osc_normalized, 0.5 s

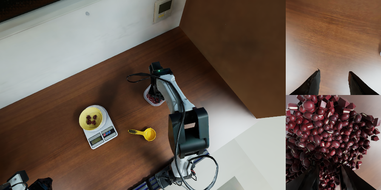R 368 -378 37, -8 -8 -99, -75 -65 11, 24. L 250 228 168, 32 9 -94, 27 -96 0, 41. Camera 226 -196 726, 27 -14 -95, -49 -87 0

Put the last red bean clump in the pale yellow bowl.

[0.042, -0.003, 0.073, -0.007, -0.048, 0.003, 0.61, 0.000, 0.000, 0.000, 0.000, 0.000, 0.000, 0.15]
